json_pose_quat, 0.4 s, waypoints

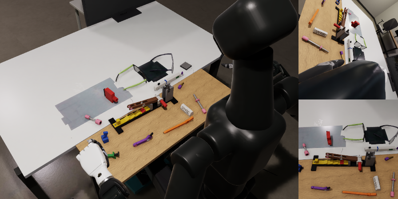R 369 -316 198, 46 75 -48, 74 -3 67, 16, tips -31 89 169, -32 131 175, -33 99 117, -52 101 114, -69 103 109. L 309 367 187, 75 -43 -51, 65 32 69, 15, tips -7 92 172, -7 131 183, 6 98 122, 25 101 123, 44 103 122. Camera -267 552 1054, 55 -39 -74, -58 -81 0
{"right": {"position": [0.369, -0.316, 0.198], "rotation": [0.036, -0.503, -0.697, -0.510], "gripper": 0.016, "thumb": [-0.031, 0.089, 0.169], "index": [-0.032, 0.131, 0.175], "middle": [-0.033, 0.099, 0.117], "ring": [-0.052, 0.101, 0.114], "little": [-0.069, 0.103, 0.109]}, "left": {"position": [0.309, 0.367, 0.187], "rotation": [0.486, 0.573, 0.653, 0.099], "gripper": 0.015, "thumb": [-0.007, 0.092, 0.172], "index": [-0.007, 0.131, 0.183], "middle": [0.006, 0.098, 0.122], "ring": [0.025, 0.101, 0.123], "little": [0.044, 0.103, 0.122]}}

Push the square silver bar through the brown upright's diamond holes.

{"right": {"position": [0.369, -0.315, 0.198], "gripper": 0.022, "thumb": [-0.030, 0.089, 0.169], "index": [-0.032, 0.130, 0.175]}, "left": {"position": [0.289, 0.385, 0.172], "rotation": [0.495, 0.538, 0.676, 0.089], "gripper": 0.000, "index": [-0.007, 0.130, 0.183]}}
